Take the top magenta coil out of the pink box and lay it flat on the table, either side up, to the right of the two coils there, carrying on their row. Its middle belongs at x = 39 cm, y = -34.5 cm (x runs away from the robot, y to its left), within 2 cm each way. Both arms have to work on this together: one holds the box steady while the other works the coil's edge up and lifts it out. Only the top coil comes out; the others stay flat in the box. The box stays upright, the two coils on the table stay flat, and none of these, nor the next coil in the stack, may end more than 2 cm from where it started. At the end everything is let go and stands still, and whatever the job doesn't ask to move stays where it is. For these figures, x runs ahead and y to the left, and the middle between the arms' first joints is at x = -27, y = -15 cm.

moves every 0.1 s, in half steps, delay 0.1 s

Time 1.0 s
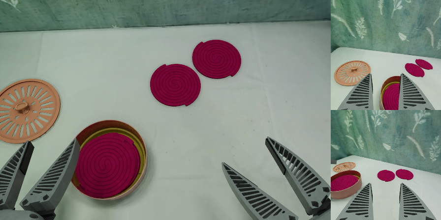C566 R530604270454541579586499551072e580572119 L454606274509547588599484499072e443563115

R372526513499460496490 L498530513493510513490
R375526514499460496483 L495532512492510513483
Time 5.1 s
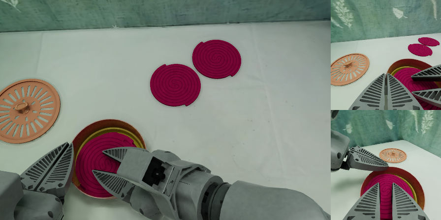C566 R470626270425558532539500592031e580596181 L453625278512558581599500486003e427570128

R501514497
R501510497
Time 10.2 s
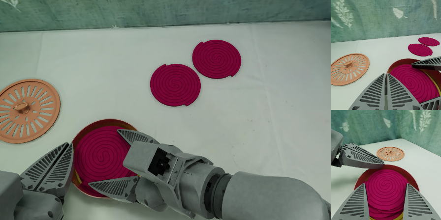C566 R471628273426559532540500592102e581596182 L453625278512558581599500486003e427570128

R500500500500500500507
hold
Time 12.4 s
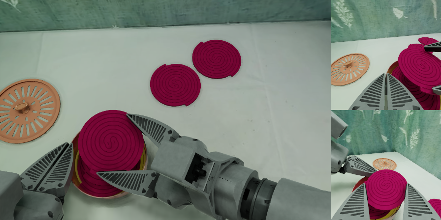C566 R478614277422547541541490591102e589594175 L453625278512558581599500486003e427569127

R572512549496522501507 L503502491
R595518562494530502500 L503502495
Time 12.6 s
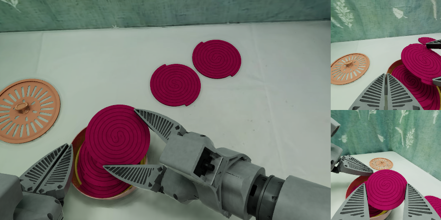C566 R483614281424547544545490589102e589594174 L453625277511558581599500486003e427569127

R603524566494534502500 L503500497500500500523
R602526564494534502500 L502500499500500500523
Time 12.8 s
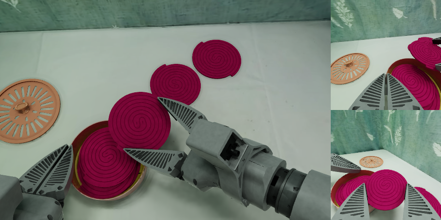C566 R495616290430547554557492582102e588594170 L453625277511558581599500486007e427568126

R605526566492534501500 L502500499500500500523
R605524567492534501500 L503500501500500500508
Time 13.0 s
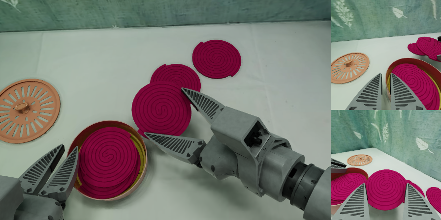C566 R503617295435547559564493576102e587594169 L453625277511558581599500486024e427568126

R607524567492534501500 L501494502
R607526567494534502500 L500488500
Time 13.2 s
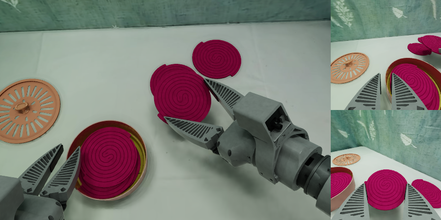C566 R517619304444548567575495566102e584595169 L453625277511558580599500486028e427568126

R607526567494534502500 L501478502
R605524567492534502500 L501472502
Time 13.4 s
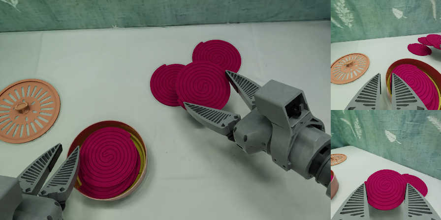C566 R525621310450549571580496560102e582595170 L453624277511558580599501486028e427568126

R606520569492534502500 L500464500
R607518573494534502500 L499460496
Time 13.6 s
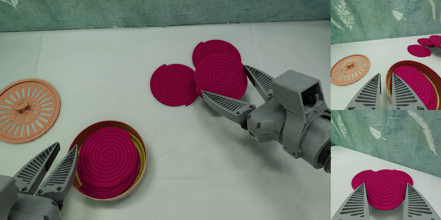C566 R538623318460551576588498547102e578596173 L453620277511558580599501486028e428569126

R602522571494532500500 L492454488502500499508
R601526567494530500500 L487450479501502497508
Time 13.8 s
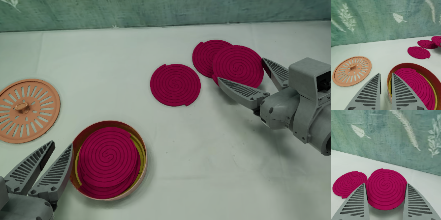C566 R545625323466551579592499540102e576596176 L452616276510558581599501486030e428568126

R587528556491526499500 L487454473499502498509
R574534548489522499500 L489458472497500499506
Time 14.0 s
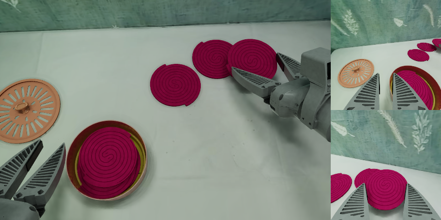C566 R554627330474553580595500531102e574596181 L449611274511557581599501486036e429567124

R558528538491518499500 L493466477497500499507e495478483
R549526529493514498500 L495472483499502498505e489476485
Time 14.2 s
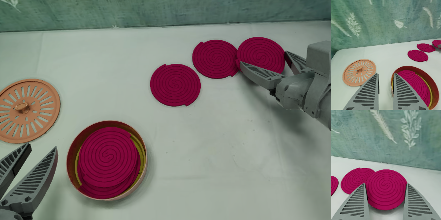C566 R560630334479556580597500525102e572596186 L448607272511558581599501486040e429565122

R533518517496510499500 L494484487
R526514511496508499500 L503490489
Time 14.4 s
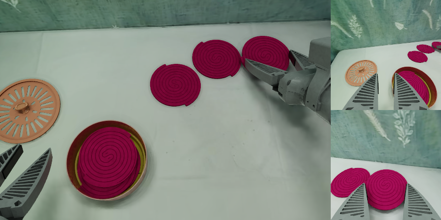C566 R564633337483558580598501521102e571595189 L446604270511558581599501486042e428563120

R516508503 L505496494
R511504501 L505500496e493492498
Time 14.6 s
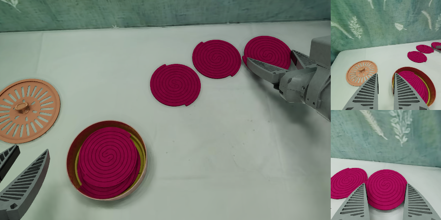C566 R565633337483558580598501520102e571595190 L446603270511558581599501486042e428562120

R510504499 L506502498e491494499
R510504499
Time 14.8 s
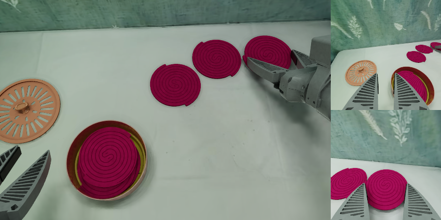C566 R565633338484558580598501519102e571595190 L447603270511558581599501486042e428562120

R510504499
R510504499
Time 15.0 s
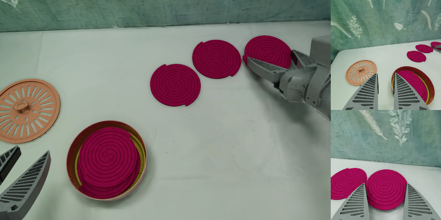C566 R565633338484558580598501519102e571595190 L447603270511558581599501486042e428562120

R508504499
R504502499
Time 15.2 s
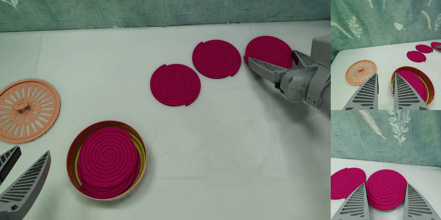C566 R566634338484559579598501519102e571595190 L447603270511558581599501486042e428562120

hold
hold
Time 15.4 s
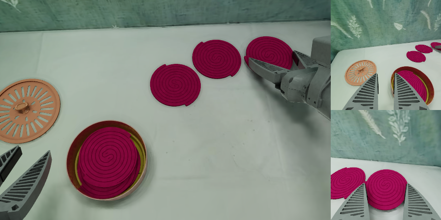C566 R566634337485559579598501519102e571595190 L447603270512558581599500485042e428562120

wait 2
R501502502
R501506502501500497500
R501508502
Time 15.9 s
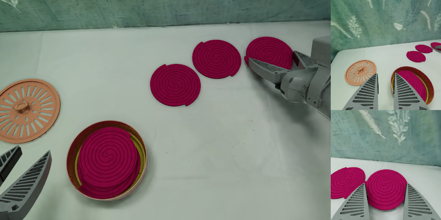C566 R567634338485559579598500518102e571595190 L447603270512558581599500485042e428562120

R496508501
R496510499
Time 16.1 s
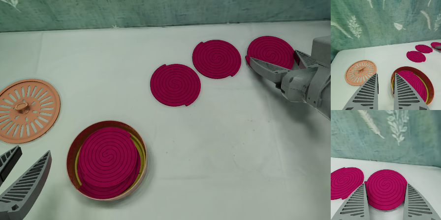C566 R567634338486559580598500518102e571595190 L447603270512558581599500485042e428562120

R495510497
R495508497
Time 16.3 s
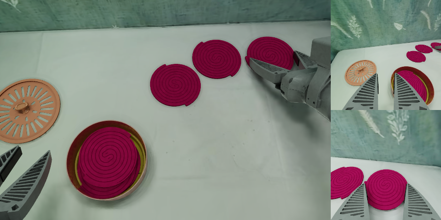C566 R567635338486559580598500518102e571595190 L447603270512558581599500485042e428562120

R495508497
R496508499
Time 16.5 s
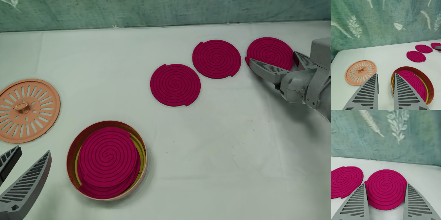C566 R567635338486559580598500518102e571595190 L447603270512558581599500485042e428562120

R496508499
R495506497
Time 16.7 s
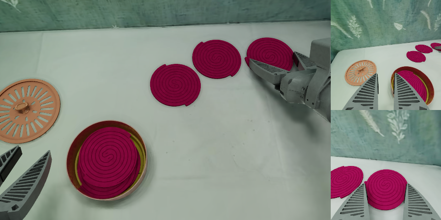C566 R567636338486559580598500518102e571595190 L447603270512558581599500485042e428562120

R495504497
R495504497
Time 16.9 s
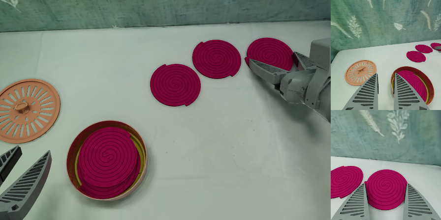C566 R567636338486558580598499518102e571595190 L447603270512558581599500485042e428562120

R495504497
R495504497
R500500500
hold
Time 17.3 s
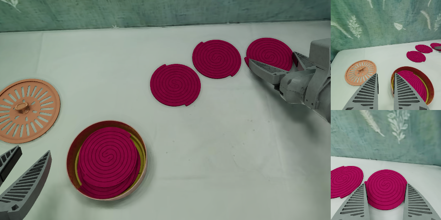C566 R567636338486558580598499518102e571595190 L447603270512558581599500485042e428562120

R500498500
R498496501
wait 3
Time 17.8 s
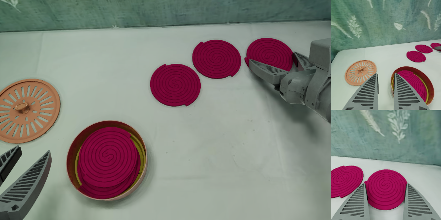C566 R567636338486559580598499518102e571595190 L447603270512558581599500485042e428562120

R499498503500500500514
R499498503500500500512
R498498501500500500507
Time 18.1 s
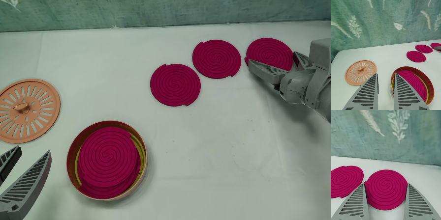C566 R567636338486559580598499518109e571595190 L447603270512558581599500485042e428562120

hold
hold
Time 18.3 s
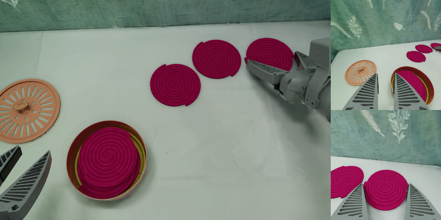C566 R567636338486559580598499518112e571595190 L447603270512558581599500485042e428562120

hold
R501490496
R501482491
R505470482506500500500
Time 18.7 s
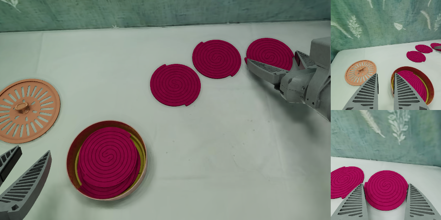C566 R567633338486558580598499518112e571595189 L447603270512558581599500485042e428562120

R507462475509500501500
R508456466516500503500
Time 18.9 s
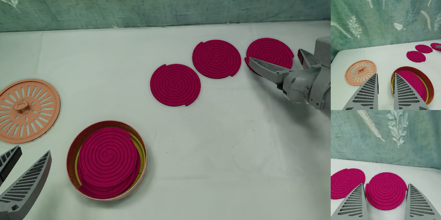C566 R567631336486557581598499518112e571595187 L447603270512558581599500485042e428562120

R505450463520500504500
R503452457520500504500
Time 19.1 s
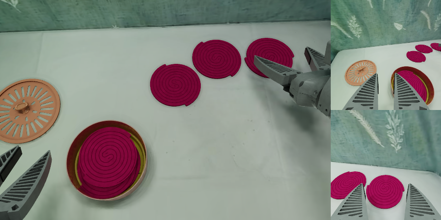C566 R568625334485551585598499518112e571596182 L447603270512558581599500485042e428562120

R504452459518500505500
R504472472512500505500
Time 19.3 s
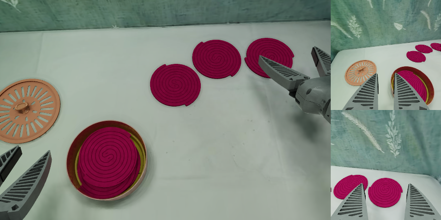C566 R569620330485545588598499518112e571596175 L447603270512558581599500485042e428562120

R500494487
R499502496
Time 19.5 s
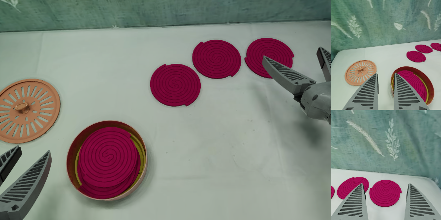C566 R569618328484542589598499517112e570596171 L447603270512558581599500485042e428562120

hold
hold
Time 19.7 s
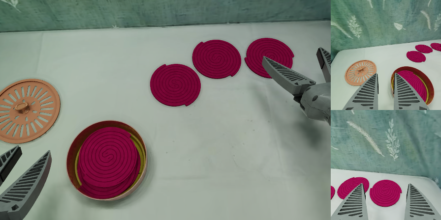C566 R569618328484542590598499518112e570596170 L447603270512558581599500485042e428562120

hold
hold
hold
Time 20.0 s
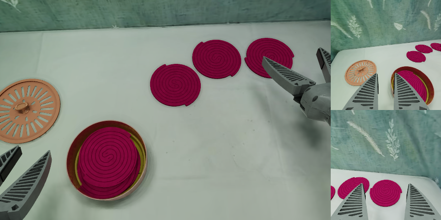C566 R569618327484542590598499518112e570596170 L447603270512558581599500485042e428562120

hold
hold
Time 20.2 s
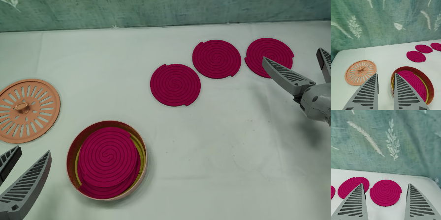C566 R569618327484542590598500518112e570596170 L447603270512558581599500485042e428562120

hold
hold
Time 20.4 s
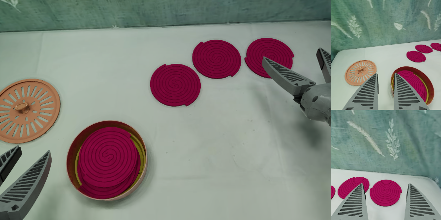C566 R569618327484542590598500518112e570596170 L447603270512558581599500485042e428562120

hold
hold
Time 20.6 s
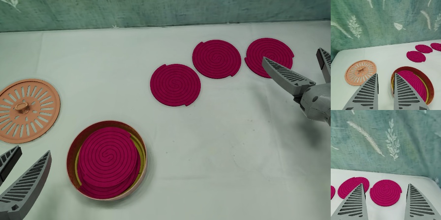C566 R569618327484542590598500518112e570596170 L447603270512558581599500485042e428562120

hold
hold
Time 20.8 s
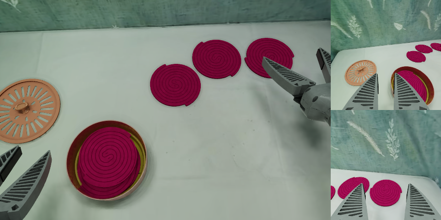C566 R569618327484542590598500518112e570596170 L447603270512558581599500485042e428562120

hold
hold
